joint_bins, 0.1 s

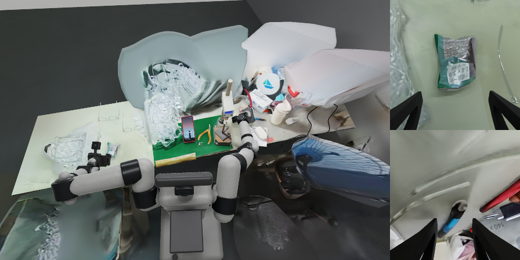R joints -33 26 -23 -51 -77 10 -54, 582 -448 22, 29 -51 -81, 96 13 26, 38. L joints -39 100 -80 -99 77 -10 -11, 310 490 96, 65 -6 -76, -10 -100 -1, 72. Camera -188 -24 1273, 48 -2 -88, -4 -100 0

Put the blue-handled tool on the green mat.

128 125 132 133 124 126 130 112 128 128 128 128 128 128 128 207
